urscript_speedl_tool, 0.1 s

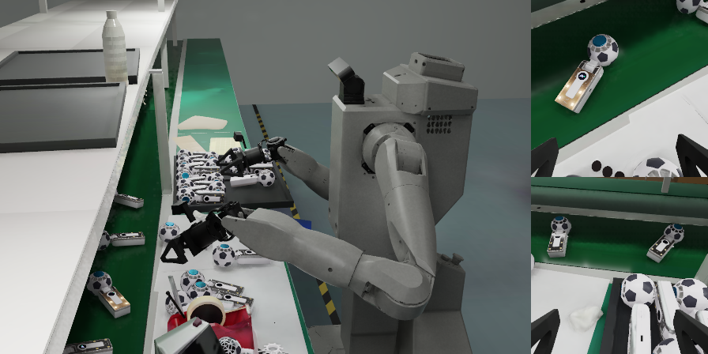R -154 710 2041, -94 27 -23, -24 0 97, 89. L -237 727 1428, -76 58 28, 39 7 92, 89. Base. Camera 867, 0 34 94, 100 0 0

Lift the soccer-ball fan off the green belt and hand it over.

speedl(in_tool([0.000, 0.000, 0.000, 0.00, 0.00, 0.00]), a=5) # right
rq_move(3) # right
speedl(in_tool([0.008, -0.036, 0.057, -0.21, -0.18, 0.14]), a=5) # left
rq_move(2) # left
set_base([0.000, 0.000, 0.00])
